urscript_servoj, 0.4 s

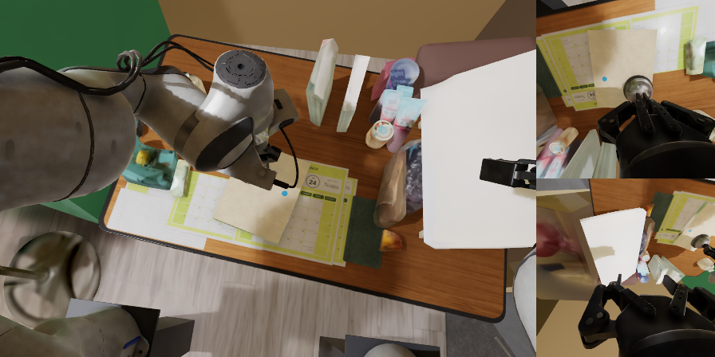R joints -4 -63 -7 -162 -3 126 -9, 343 -352 372, 45 1 -90, -2 100 0, 88. L joints -15 9 -17 -139 4 148 -22, 421 46 90, 0 0 -100, 25 97 1, 10. Camera 128 -28 856, 31 4 -95, 13 -99 0
servoj([-0.0630, -1.0939, -0.1135, -2.8246, -0.0564, 2.1958, -0.1550]) # right
rq_move(0) # right
servoj([-0.2581, 0.1557, -0.2972, -2.4198, 0.0754, 2.5805, -0.3776]) # left
rq_move(226) # left

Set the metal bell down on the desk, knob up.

servoj([-0.2568, 0.1344, -0.3016, -2.4020, 0.0467, 2.5412, -0.3502]) # left
rq_move(255) # left
